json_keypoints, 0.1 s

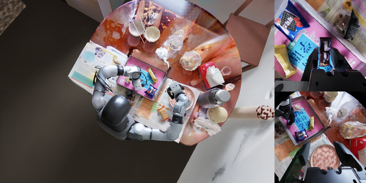R 349 -176 194, 36 51 -78, 89 -44 12, 63. L 259 38 41, -25 -25 -93, -72 69 1, 29. Camera 87 -80 1320, 10 7 -99, 56 -83 0
{"right": {"points": [305.5, -236.8, 287.4, 312.4, -157.4, 188.6, 385.7, -194.0, 198.8]}, "left": {"points": [288.6, 68.7, 153.6, 241.1, 55.2, 41.6, 276.3, 21.4, 41.3]}}

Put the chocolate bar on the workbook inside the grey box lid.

{"right": {"points": [305.5, -236.6, 287.4, 312.1, -157.0, 188.6, 386.0, -193.9, 198.9]}, "left": {"points": [287.9, 68.2, 152.1, 242.7, 54.6, 39.5, 274.4, 23.6, 39.3]}}
